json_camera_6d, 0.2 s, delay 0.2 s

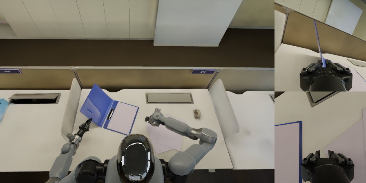R 92 276 1443, -19 28 94, 89 44 5, 27. L -407 240 1376, 37 -68 64, 89 7 -44, 12. Camera 1502, 3 -57 -82
{"right": {"position": [0.092, 0.276, 1.443], "rotation": [0.403, -0.852, 0.333, 0.895, 0.444, 0.053], "gripper": 0.027}, "left": {"position": [-0.407, 0.240, 1.376], "rotation": [-0.255, -0.731, -0.633, 0.895, 0.070, -0.441], "gripper": 0.012}}

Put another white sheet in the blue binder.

{"right": {"position": [0.150, 0.289, 1.440], "rotation": [0.395, -0.858, 0.329, 0.910, 0.414, -0.015], "gripper": 0.028}, "left": {"position": [-0.407, 0.240, 1.376], "rotation": [-0.255, -0.731, -0.633, 0.895, 0.069, -0.440], "gripper": 0.012}}
